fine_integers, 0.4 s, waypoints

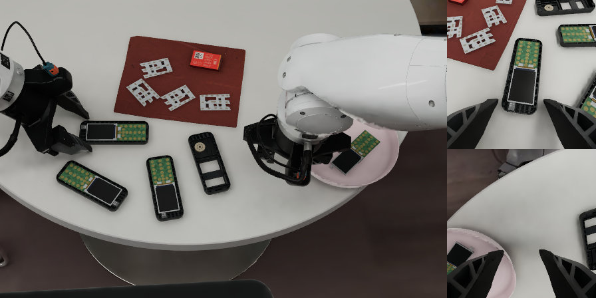R 472 -215 56, 17 -5 -98, 15 99 -2, 41. L 555 97 13, 8 -57 -81, -99 -13 0, 54. Camera -1 -16 853, 52 -11 -85, -7 -99 8
47232,-21454,5602,2244,29574,-515,4058,55472,9700,1309,20032,-17545,6436,5377

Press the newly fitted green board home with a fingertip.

50476,-31640,4236,10213,27671,-1058,3982,55514,9723,1309,20049,-17539,6437,5208
